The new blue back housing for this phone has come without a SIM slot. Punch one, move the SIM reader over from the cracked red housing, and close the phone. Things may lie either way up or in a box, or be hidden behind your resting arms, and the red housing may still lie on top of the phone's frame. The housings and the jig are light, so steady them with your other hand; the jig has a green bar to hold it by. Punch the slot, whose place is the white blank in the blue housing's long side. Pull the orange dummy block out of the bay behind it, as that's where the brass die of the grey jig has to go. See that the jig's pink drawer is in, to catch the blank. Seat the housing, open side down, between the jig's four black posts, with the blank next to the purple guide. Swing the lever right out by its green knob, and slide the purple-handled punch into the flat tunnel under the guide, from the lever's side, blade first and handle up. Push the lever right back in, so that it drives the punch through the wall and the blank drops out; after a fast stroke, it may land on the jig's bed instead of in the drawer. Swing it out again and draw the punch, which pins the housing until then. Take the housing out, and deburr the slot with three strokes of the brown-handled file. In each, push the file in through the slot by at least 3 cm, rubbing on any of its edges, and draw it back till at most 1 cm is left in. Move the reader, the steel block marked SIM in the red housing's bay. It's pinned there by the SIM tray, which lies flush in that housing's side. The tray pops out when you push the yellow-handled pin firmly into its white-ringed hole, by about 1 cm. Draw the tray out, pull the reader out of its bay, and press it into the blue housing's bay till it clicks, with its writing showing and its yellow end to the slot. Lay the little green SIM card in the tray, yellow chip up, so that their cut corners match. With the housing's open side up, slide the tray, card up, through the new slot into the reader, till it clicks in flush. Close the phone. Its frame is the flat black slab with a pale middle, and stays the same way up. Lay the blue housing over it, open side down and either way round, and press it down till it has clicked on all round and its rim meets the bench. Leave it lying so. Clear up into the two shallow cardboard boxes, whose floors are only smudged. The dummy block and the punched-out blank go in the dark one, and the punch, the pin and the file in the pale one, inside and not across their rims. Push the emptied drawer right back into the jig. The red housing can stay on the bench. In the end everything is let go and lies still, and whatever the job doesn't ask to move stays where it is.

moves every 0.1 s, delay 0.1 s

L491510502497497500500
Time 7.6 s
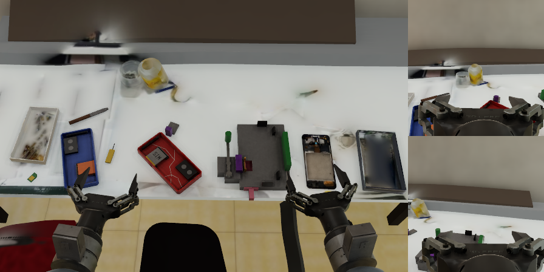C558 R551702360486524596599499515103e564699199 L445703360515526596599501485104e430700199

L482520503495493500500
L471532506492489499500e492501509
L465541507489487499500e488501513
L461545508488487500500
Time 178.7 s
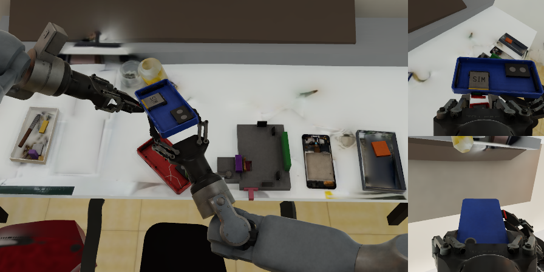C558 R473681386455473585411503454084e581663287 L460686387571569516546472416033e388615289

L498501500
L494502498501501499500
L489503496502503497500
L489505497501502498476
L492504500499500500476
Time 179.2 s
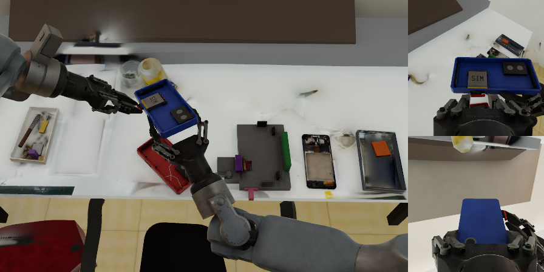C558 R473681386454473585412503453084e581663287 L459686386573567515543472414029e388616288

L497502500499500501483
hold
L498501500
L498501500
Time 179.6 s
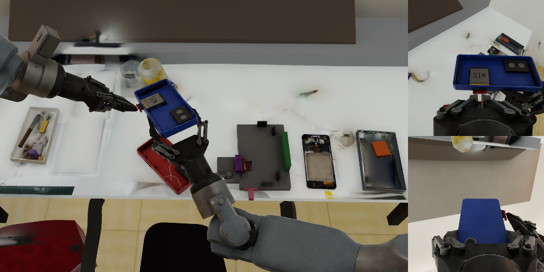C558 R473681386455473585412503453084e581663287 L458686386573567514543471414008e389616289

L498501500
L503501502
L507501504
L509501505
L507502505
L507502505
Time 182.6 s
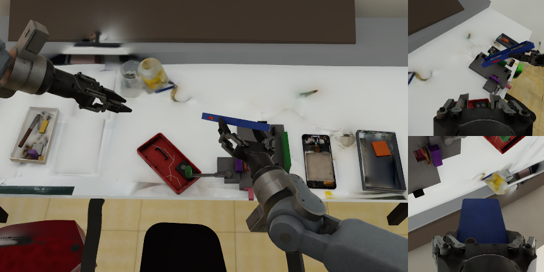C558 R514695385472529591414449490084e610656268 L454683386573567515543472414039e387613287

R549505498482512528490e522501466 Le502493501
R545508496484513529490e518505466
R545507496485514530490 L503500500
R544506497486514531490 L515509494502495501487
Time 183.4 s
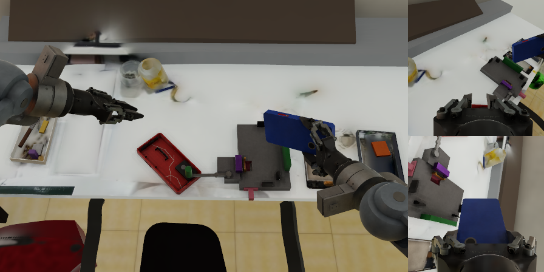C558 R551702381469547583490412546084e624654244 L462691384565568535562480424027e379614279

R547507499486515530490 L566539460506482503500
R547509498487516530490 L566539460506481503500
R546509498487516530490 L566540460506481503500
R542515497488519528490e499510481 L567540460506482503500
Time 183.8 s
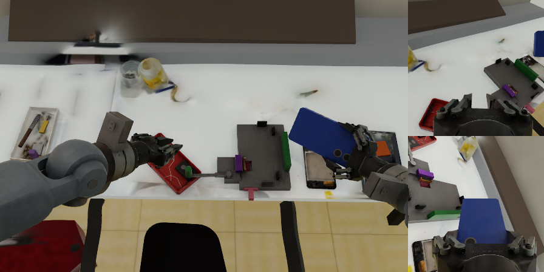C558 R568706379465548580539430560084e626653235 L482706374546565560583492445027e380625279

R539518497490523526490e495516480 L564540462506482502500
R528524494492527525490 L560540466506481502500
R523527494493529523490 L558542467506480503500e582571524
R517528493494528522490 L552539471506482504500e585569510
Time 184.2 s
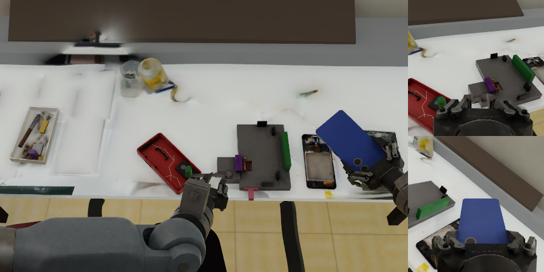C558 R583714377477548585580460545084e624660228 L506720361523559577596501471027e403645292

R517527493494529521490 L545538475505482503500
R517524494494527519490 L531527485504486502500
R513521495495524518490 L523521489502491502500
R512514497497519513490 L507511498501495502500e519521488
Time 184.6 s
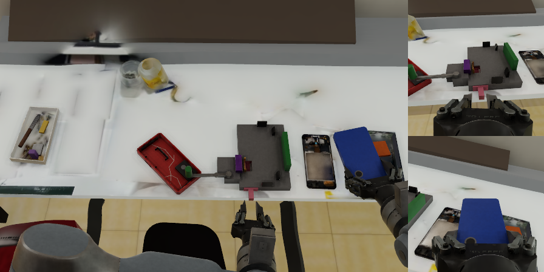C558 R590726374497552586599489510084e615673223 L522732351504554584600505492027e432666293

R509510498498513509490 L504504499e504517488
R505503500500507505490 L498502500
R502499501
R501498501
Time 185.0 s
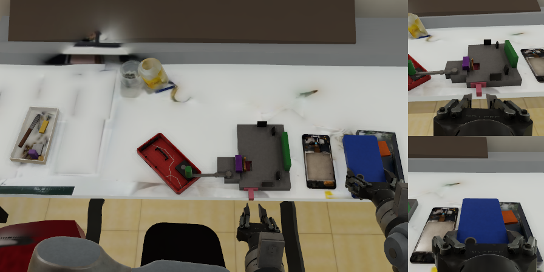C558 R593730373504554584600500495084e609679222 L524734351501553585600506495027e436671290

R501497501
R501497501
R501497502
R500497502
R500497502
R500497502
R501497502e503497501
R501497502
R501498501
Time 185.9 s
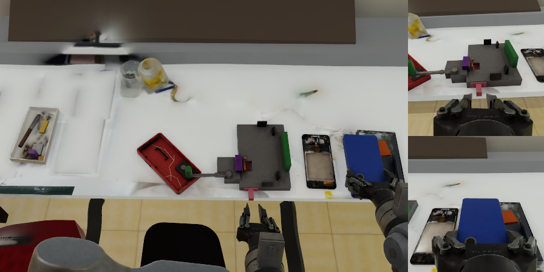C558 R593730373505554584600500494084e609679222 L524734351501553585600506495027e436671290

hold
hold
R487502505
R474505510502499500490
R459510514
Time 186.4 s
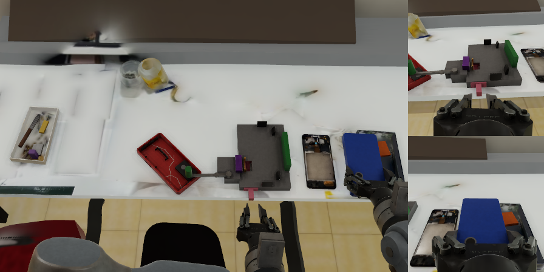C558 R591730375505553585600500494084e608680224 L523734351501553585600506495027e436671290

R457512516502500500490
R457511516503500500490
R461510514
R477512509
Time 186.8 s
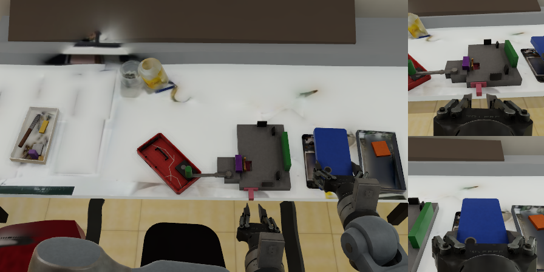C558 R574734381505550586600500495084e599687230 L524734351501553585600506495027e436671290

R487513506501500501490
R497513502
R498512499
R500507502
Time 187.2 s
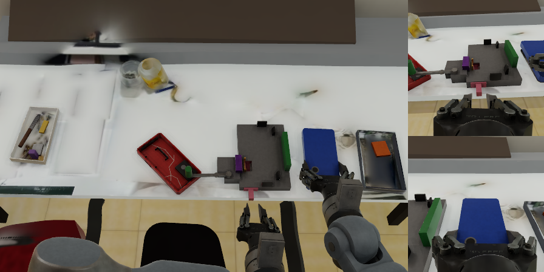C558 R569738383504549587600501495084e595689233 L524734351501553585600506495027e436671290

R499506503
R498503504499499500490
R499502503498499500490
R500503502496500500490
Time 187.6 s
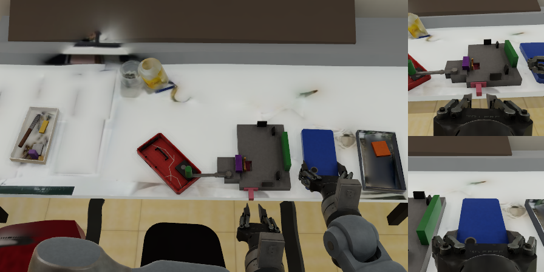C558 R569740384504550587600501495084e594690234 L524734351501553585600506495027e436671290

R500504500495500500490
R500505499
R500508498
R500507498
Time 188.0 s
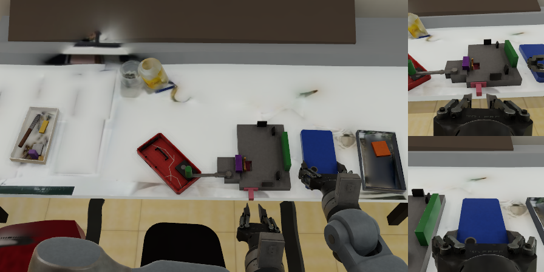C558 R569741385504553584600501495084e594689236 L524734351501553585600506495027e436671290

R499507497e503498501
R499504498e504497502
R499502498
R499502498499500500518
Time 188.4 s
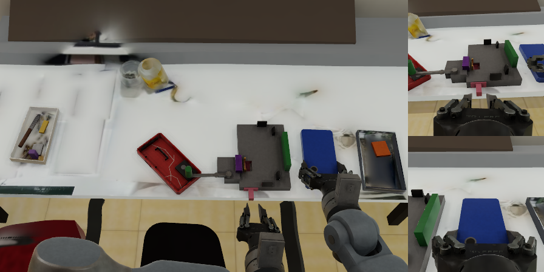C558 R570741385504553585600501495084e595689236 L524734351501553585600506495027e436671290

R499502498500500500518
R499503498500500500516
R499503498499500500505
R499503498
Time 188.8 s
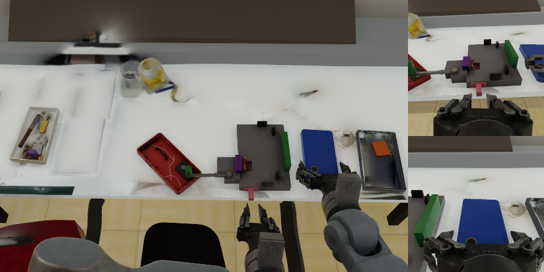C558 R570741385504553585600501495100e595689236 L524734351501553585600506495027e436671290

R499503498
R499502499
R499492496
R499482493
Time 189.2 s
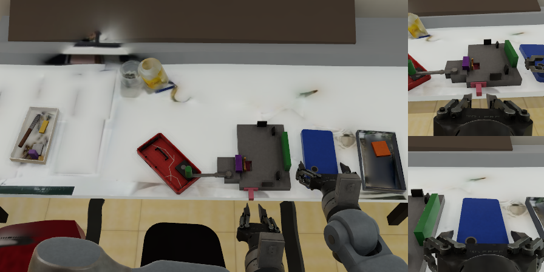C558 R569741384504554584600501495101e595688236 L524734351501553585600506495027e436671290

R500478493
R499481493
R499491495e508495499
R499498498e506495501
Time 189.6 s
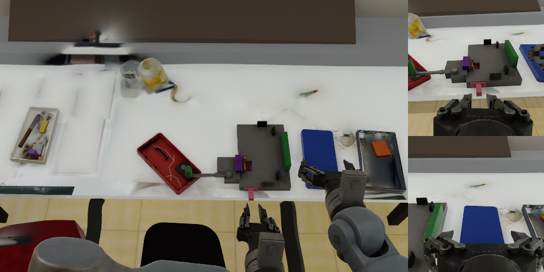C558 R569733382504554584600501495101e597687234 L524734351501553585600506495027e436671290

R499502499
R499502499
R500502499
R500502499
R500502499
R500502499
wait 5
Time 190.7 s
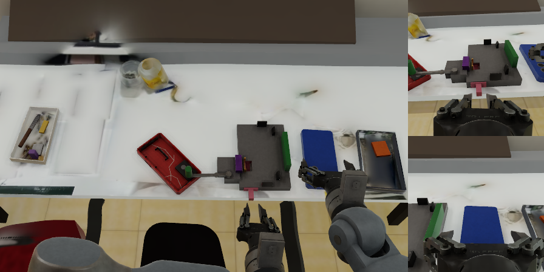C558 R569733382504554584600501495101e599686235 L524734351501553585600506495027e436671290

R497500502491500500460
R494500505482500500460
R491489514477500501460
R491490515473500501460e536422589
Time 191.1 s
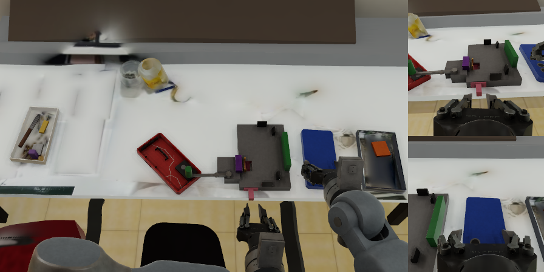C558 R566735382503569573600502495066e598683243 L524734351501553585600506495027e436671290

R500495513477499498461e533415582
R505502511481500497473e516426566
R513504510492501496488
R507508505
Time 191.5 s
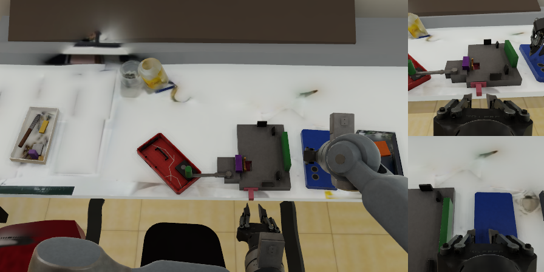C558 R564735385501586551600502495022e608659269 L524734351501553585600506495027e436671290

R501510499
R498507499e503487507
R498507498e504482508
R501509497
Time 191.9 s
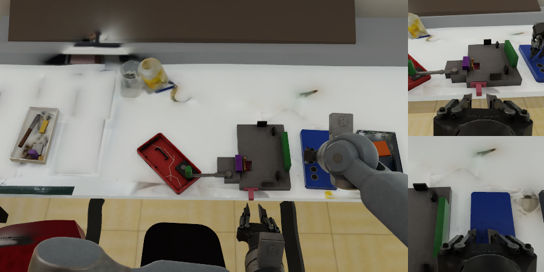C558 R564738386502586551600501495021e608655271 L524734351501553585600506495027e436671290

R502507498
R502507497
R502502497
R501497498
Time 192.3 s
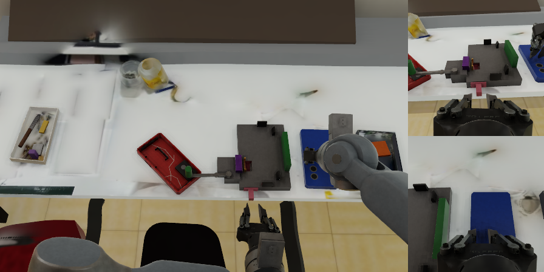C558 R564738386502586551600501495021e609652272 L524734351501553585600506495027e436671290

R501490495e506481505
R500482495e510476504
R501477497
R498479496
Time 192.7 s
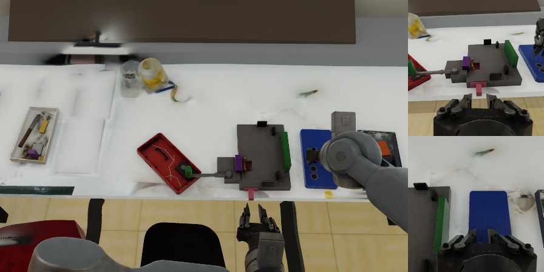C558 R565734384502587550600500495021e611647273 L524734351501553585600506495027e436671290

R498489497
R498493501e502491503
R499497501e501493503
R500497502
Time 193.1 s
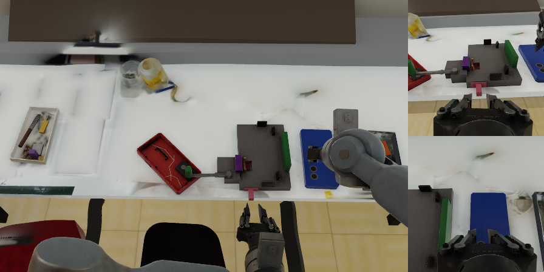C558 R565731383502587550600501495021e613645273 L524734351501553585600506495027e436671290

R499499501
R499499501
R499499501
R499499501
R499499501
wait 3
L500506509500498497500
L500512519500497495500
L498513520500497496500
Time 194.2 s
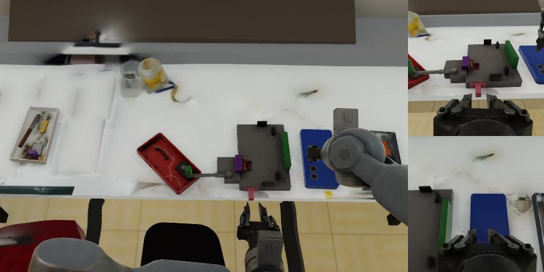C558 R565731383502587550600500495021e613644273 L524735353501553585600504496027e436671289

L499511516500498497500e502512490
L501509512e502513489
L499509509
L500504506
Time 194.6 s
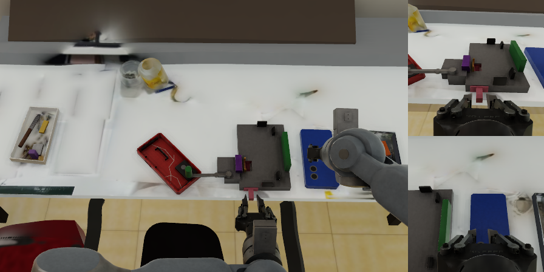C558 R565731383502587550600500495021e613644273 L523739360501553585600500499027e436675286

L502501501
L503500499500500500482
L502500499500500500482
L502500499500500500488
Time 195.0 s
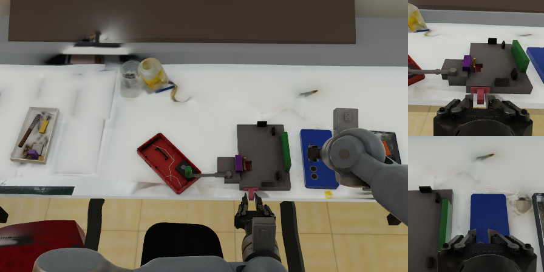C558 R565731383502587550600500495021e613644273 L523740361501553585600500499017e436675286

hold
hold
hold
hold
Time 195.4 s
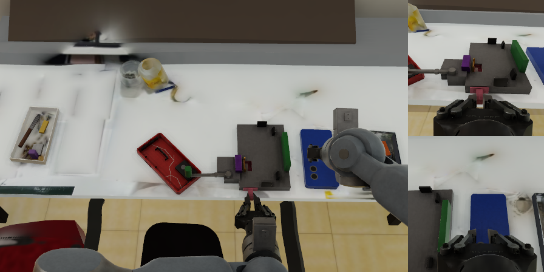C558 R565731383502587550600500495021e613644273 L523740361501553585600500499012e437675286

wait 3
L500500490
L500500481
L501500475
L501499476e495515485
L501500476e494518481
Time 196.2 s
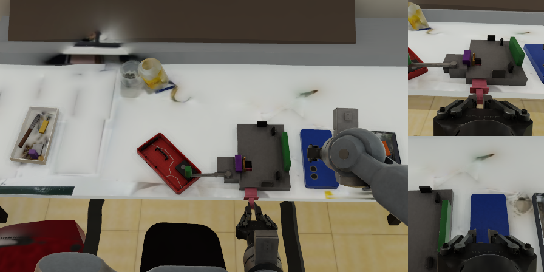C558 R565731383502587550600500495021e613644273 L524740354500553585600501499012e436677284

L500502475
L500500477
L500500478
L500500487e496512486
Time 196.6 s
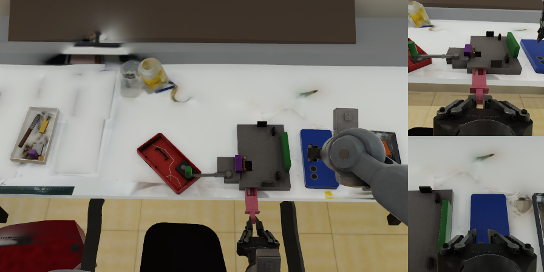C558 R565731383502587550600500495021e613644273 L524740344501553585600500499012e435682279

L500500496e497510488
L499501500
hold
hold
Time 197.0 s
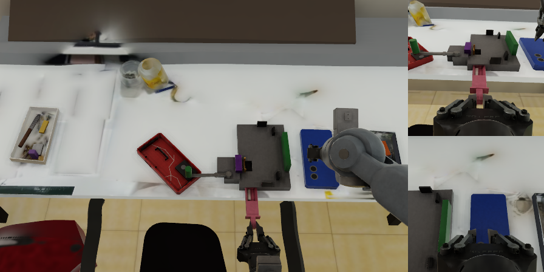C558 R565731383502587550600500495021e613644273 L524740342501553585600500499012e434684276

hold
R488493493498500503510
R477487486496500505510
R461482477493500508507
R452483470491500510500e499488506
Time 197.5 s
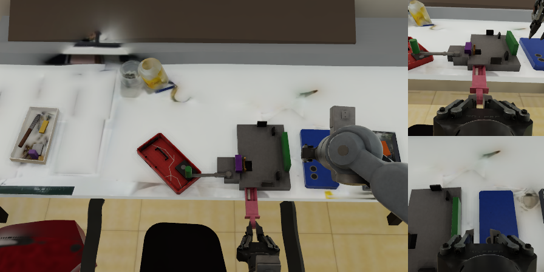C558 R558728379498589546600506494029e612643274 L523740342501553585600500499012e434684276

R444490468491498511500e497491508
R445498467491498511500
R451510468491499510500
R457516472492500509500
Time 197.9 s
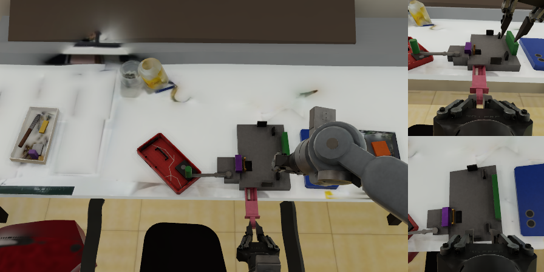C558 R536724367482592534597521494030e611642276 L523740342501553585600500499012e434684276

R469516479494500506500
R479512485496500504500e496499505
R490506493e499495503
R499503497
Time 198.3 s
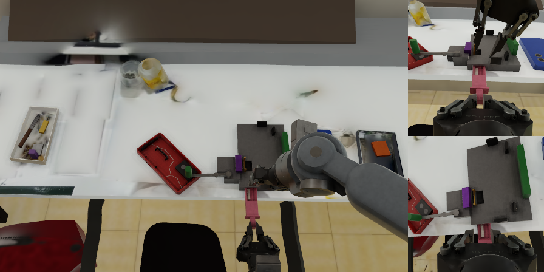C558 R524729360474592528595529492030e608644278 L523740342501553585600500499012e434684276

hold
R501501499
R501501499
R501501499
R501502499
R501502499
R501501499
R501501499
R501501499
R501501499
R501501499
R499507500500498495481
R497513500501497490481
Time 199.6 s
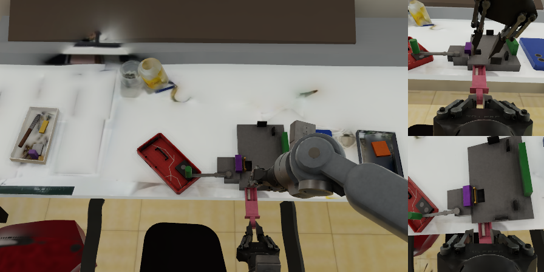C558 R524730360475593528596528492027e607644279 L523740342501553585600500499012e434684276

R493515500501496490486
R495514501501497491500
R498511502500498494500e489493512
R498508501e494491509
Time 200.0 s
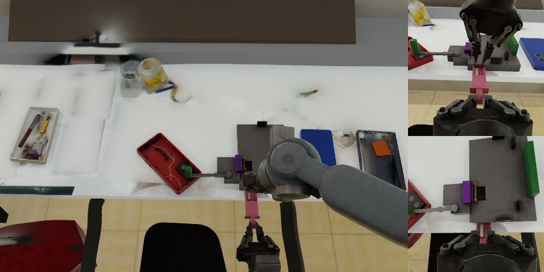C558 R522735360486595528599515497011e602645284 L523740342501553585600500499012e434684276

R502506503
R501507501
R500505501
R500503500
